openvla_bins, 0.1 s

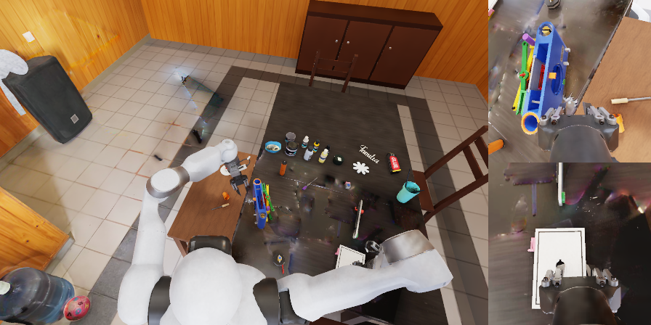R 517 488 1079, 8 43 90, 91 33 -24, 48. L -1 166 1265, 25 75 61, -95 31 1, 35. Camera 1162, 2 -63 -77

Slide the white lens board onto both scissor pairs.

127 128 128 128 128 128 7 128 128 128 128 128 128 103
